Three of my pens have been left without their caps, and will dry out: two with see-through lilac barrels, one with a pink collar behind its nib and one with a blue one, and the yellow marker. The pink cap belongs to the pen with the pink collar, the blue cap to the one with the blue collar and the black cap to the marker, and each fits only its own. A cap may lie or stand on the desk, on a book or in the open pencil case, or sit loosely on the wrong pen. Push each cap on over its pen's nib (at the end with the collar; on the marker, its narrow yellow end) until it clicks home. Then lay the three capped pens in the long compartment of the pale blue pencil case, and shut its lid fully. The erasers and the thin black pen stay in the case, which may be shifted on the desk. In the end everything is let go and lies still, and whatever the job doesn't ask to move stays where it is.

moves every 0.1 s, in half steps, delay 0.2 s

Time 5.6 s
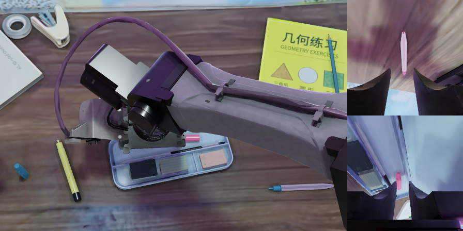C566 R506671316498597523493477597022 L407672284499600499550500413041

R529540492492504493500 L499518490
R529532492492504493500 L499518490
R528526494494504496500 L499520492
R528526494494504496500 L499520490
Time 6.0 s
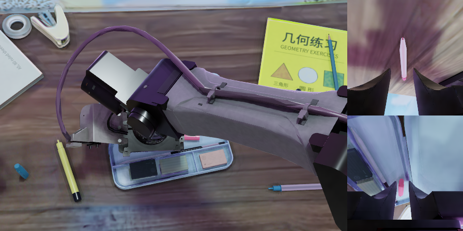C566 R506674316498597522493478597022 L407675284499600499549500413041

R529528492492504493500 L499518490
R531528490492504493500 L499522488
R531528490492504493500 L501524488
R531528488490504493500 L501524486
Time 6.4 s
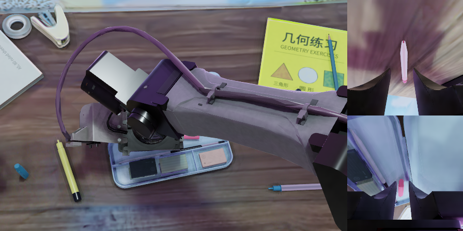C566 R505674316498597524493476597022 L407676284499600499549500413040

R531528488490504493500 L501524486
R531528488490504493500 L501524486
R531526490492504493500 L501524486
R531526490492504493500 L501524486
R531526490492504493500 L501524486
R531526490492504493500 L501524486
R531526490492504493500 L501524486
R531526490492504493500 L501524486
R531526490490504493500 L501524486
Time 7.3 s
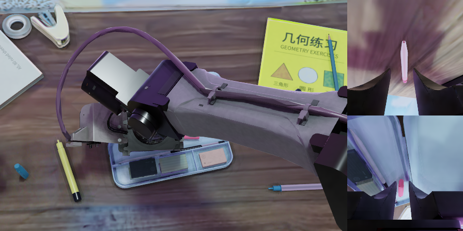C566 R505674316498597524493476597022 L407676284499600499549500413041

R531526490491504491500 L501524486
R531526490490504493500 L501524486
R529526490490504493500 L501524486
R500500500500500500500 L500500500500500500500
hold
L500490502
L500490502
R510500497496504498500 L500492504
R518498493494506496500 L498492506
R526498494492508495500 L498492506
R530500494490510495500 L498492504
R528500498492512497500 L500492506
R522502497494510498500 L500492506
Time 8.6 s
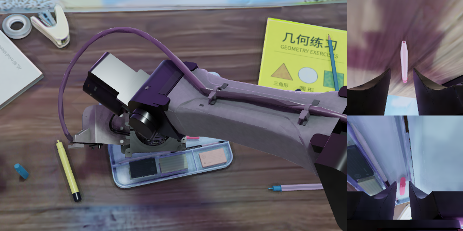C566 R508674316500597522494478597022 L407676284499600499549500413041

R514506497494508500500 L498492506
R512510495494508500500 L497492508
R512512495494508500500 L500494506
R515516493494506500500 L500496504
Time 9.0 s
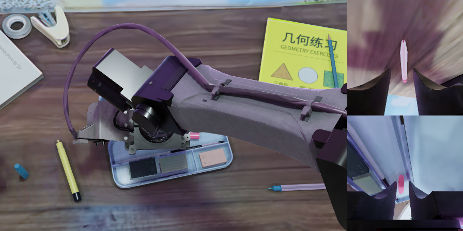C566 R509674316501598522495478597022 L407676284499600499549500413041

R513516493496506500500
R513514493496506500500
R515512493494506498500
R515512491494506498500
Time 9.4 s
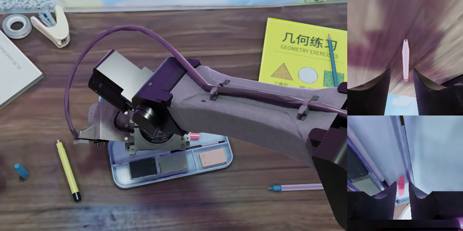C566 R509675316501598522495478597022 L407675284498600500549501413041

R515512493494506500500
R515512493494506498500
R515512493494506498500
R513512493494506498500
R513512493494506498500
R513512493494506498500
R513512493494506500500
R513512493494506498500
R513512493494504498500
R513512493494504498500
R515506493494504498500 L499502492498498500500
R515500493494504498500 L499502486496496498500
R515502493494504498500 L499508486
R512504495496504500500 L499516490
R512508495496504500500 L501520492
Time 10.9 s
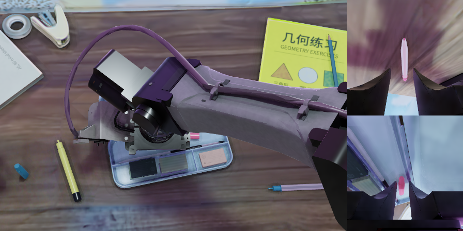C566 R509675316501598522496478598022 L407675284498600499550500413041

R515514493494504498500 L501524488
R515514493494504498478 L501524482494500498460
R515514493494504498478 L503522478492500497460
R513512493496504500489 L504522476490500497483
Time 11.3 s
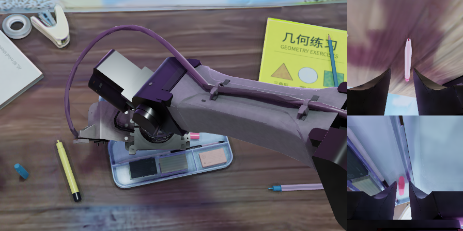C566 R509676316501598521496479598011 L406675285498600502550503414018

R513512493496504498489 L504522476492500497493
R513512493496504498489 L504522476490500497493
R513512493496504498490 L504522476490500497493
R513488493496504498490 L504494476490500497493
